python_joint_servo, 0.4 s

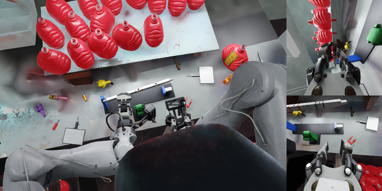R joints 19 -80 -68 -126 96 24 -78, 368 -147 126, 79 1 -61, 0 -100 -1, 39. L joints 17 -69 30 -98 109 33 -74, 465 31 154, 95 -20 -24, -25 -2 -97, 12. Camera 163 35 1042, 31 -8 -95, -26 -97 0
right.servo_j([0.336, -1.395, -1.179, -2.197, 1.672, 0.413, -1.354])
right.gripper.move(0.039)
left.servo_j([0.305, -1.207, 0.527, -1.715, 1.902, 0.585, -1.287])
left.gripper.move(0.012)

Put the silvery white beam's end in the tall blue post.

right.gripper.move(0.040)
left.servo_j([0.381, -1.256, 0.496, -1.581, 1.974, 0.581, -1.220])
left.gripper.move(0.000)
